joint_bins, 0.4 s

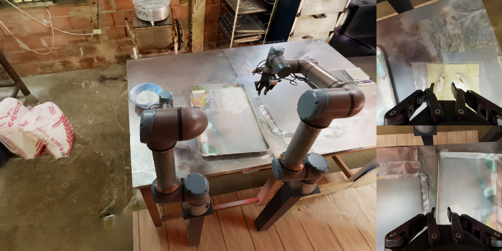R joints 83 -84 98 -103 -90 -2, 536 -241 234, 0 1 -100, 8 100 1, 36. L joints 83 -82 124 -131 -90 13, 463 389 70, 0 0 -100, 33 95 0, 50. Camera -418 432 1167, 63 -12 -76, -19 -98 0

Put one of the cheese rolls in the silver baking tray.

128 128 128 128 128 128 106 128 130 129 124 128 132 144
